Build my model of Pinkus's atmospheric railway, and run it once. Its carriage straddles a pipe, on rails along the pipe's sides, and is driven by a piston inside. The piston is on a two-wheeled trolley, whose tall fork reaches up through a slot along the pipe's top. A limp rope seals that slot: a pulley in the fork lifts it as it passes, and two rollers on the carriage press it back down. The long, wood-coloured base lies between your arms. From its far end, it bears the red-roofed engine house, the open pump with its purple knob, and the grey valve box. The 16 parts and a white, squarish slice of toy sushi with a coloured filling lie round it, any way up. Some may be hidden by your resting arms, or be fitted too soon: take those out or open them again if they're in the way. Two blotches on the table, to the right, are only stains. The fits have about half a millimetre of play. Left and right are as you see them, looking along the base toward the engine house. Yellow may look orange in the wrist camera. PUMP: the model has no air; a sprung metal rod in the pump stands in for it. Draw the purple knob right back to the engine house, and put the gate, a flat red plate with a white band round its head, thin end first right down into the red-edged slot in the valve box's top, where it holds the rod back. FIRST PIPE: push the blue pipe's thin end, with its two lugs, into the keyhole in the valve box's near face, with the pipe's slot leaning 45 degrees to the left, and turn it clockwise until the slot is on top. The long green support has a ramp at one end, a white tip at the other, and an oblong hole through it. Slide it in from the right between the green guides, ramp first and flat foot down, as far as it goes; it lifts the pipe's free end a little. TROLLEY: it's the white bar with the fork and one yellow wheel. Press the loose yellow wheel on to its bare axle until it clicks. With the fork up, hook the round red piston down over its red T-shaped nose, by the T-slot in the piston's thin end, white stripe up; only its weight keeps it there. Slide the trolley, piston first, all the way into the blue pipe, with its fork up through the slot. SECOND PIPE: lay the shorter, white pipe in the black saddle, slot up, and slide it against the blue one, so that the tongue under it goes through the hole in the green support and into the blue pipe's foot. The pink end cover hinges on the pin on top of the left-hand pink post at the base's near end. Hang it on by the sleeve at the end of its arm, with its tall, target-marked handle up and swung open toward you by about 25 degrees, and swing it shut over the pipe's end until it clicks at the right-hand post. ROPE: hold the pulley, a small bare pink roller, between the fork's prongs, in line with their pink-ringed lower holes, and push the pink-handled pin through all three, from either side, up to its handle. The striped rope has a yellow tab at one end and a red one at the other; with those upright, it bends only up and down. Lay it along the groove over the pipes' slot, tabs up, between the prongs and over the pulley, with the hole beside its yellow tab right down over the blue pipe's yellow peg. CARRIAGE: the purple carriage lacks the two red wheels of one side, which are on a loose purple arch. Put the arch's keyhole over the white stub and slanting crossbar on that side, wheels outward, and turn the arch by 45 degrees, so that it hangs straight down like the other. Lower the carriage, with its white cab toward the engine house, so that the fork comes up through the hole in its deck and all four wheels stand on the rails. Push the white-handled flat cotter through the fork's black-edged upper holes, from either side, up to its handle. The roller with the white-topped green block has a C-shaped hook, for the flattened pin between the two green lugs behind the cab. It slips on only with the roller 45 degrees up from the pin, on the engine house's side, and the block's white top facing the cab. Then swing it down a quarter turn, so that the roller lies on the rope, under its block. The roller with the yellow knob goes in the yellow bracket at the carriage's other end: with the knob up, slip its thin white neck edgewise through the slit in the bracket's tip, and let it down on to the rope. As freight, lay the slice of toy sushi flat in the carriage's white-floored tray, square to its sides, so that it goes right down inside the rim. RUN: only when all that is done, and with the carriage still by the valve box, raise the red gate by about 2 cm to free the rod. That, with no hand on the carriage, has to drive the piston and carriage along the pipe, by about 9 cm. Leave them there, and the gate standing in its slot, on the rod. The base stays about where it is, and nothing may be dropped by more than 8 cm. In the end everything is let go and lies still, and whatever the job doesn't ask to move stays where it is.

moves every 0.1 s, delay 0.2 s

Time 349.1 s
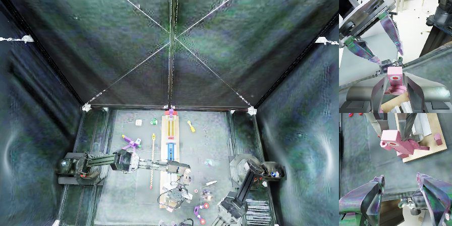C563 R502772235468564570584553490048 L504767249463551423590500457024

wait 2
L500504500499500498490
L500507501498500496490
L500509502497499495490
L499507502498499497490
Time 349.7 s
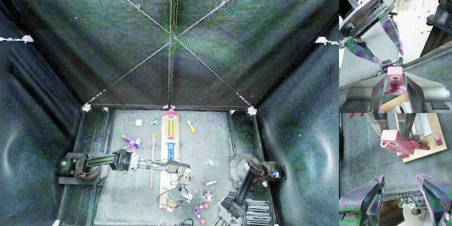C563 R502772235468564570584553490048 L504767249464551422590498457024

L499504501
L498503501
L498502500
L498502500
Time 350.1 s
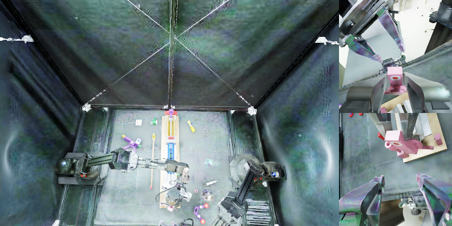C563 R502772235468564570584553490048 L505769250467551421591494458024

hold
hold
hold
hold
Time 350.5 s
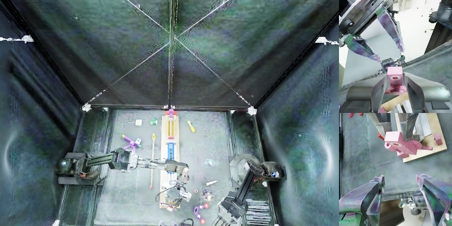C563 R502772235468564570584553490048 L504769250467551421590494458024

L501501500
hold
L501502500
L501504500
L501505500
L501507500
L500507500
L500509500
L499508500
